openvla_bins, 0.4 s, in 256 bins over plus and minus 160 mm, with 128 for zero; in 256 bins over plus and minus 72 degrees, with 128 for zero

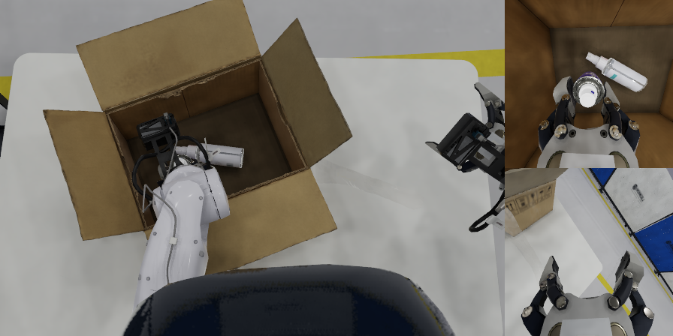R 317 -88 885, -50 -63 60, 57 -76 -32, 107. L -131 4 1054, -17 -20 96, 93 -35 10, 49. Camera 1089, 0 -27 -96

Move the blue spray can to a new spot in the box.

128 128 128 128 128 128 255 128 121 100 128 128 128 81
